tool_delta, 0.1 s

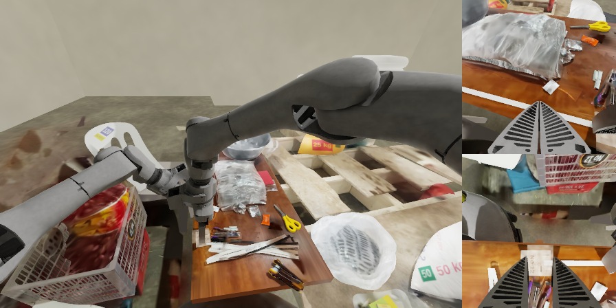R -101 581 400, -7 100 -2, -17 0 98, 45. L -122 582 526, 52 82 25, 42 0 -91, 0. Base. Camera 601, 0 54 84, 100 0 0

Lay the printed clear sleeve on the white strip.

R498502504500500500497 B500500500
